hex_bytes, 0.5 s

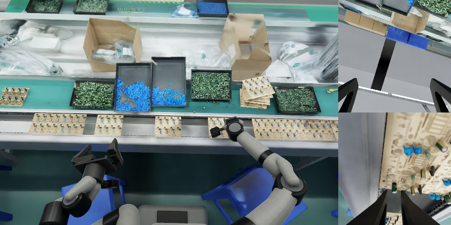R 351 1053 436, 34 94 3, -16 3 99, 17. L -203 683 240, -1 37 93, -95 30 -13, 89. Camera 1064, 1 88 47, 100 -2 0

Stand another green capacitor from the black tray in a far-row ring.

8037FF8047FE80C804CD880080080080080080001F
